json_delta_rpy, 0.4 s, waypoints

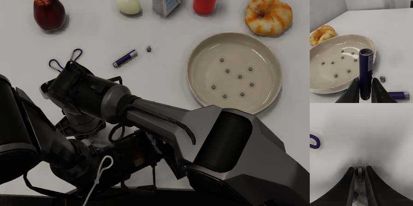R 234 162 15, 3 7 -100, 54 -84 -5, 12. L 229 -54 88, 53 -79 -31, -85 -50 -20, 11. Camera -9 -8 715, 41 5 -91, 7 -100 -2

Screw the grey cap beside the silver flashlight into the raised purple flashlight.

{"right": {"position": {"x": 0.1, "y": 0.2, "z": 0.2}, "grip": 0.00}, "left": {"position": {"x": 0.1, "y": 0.0, "z": 0.0}, "rotation": {"roll": 0.0, "pitch": -0.1, "yaw": 0.0}, "grip": 0.00}}
